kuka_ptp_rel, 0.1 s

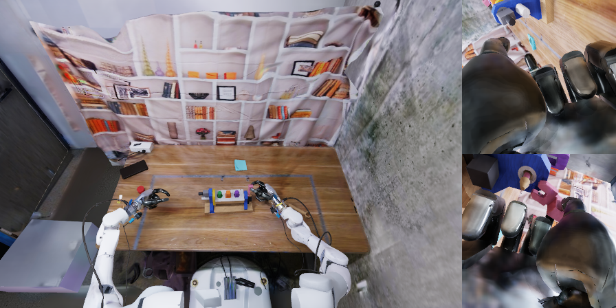R joints -25 -47 -67 -65 70 37 18, 598 -115 151, 20 87 44, -92 0 40, 18, tips 44 -153 236, 45 -179 235, 36 -146 143, 59 -145 137, 72 -151 119. L joints 60 50 -8 -84 -31 3 -45, 523 336 187, -2 -98 -21, 82 10 -56, 29, tips -44 154 224, -43 193 222, -21 159 126, 2 160 127, 18 171 111. Camera -65 37 1289, 62 -3 -78, -2 -100 2

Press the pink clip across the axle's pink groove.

R: PTP_REL {A1 0.01, A2 -0.07, A3 0.03, A4 -0.04, A5 0.05, A6 -0.03, A7 0.03}
R: GRIP(0.0)
L: GRIP(30.3)
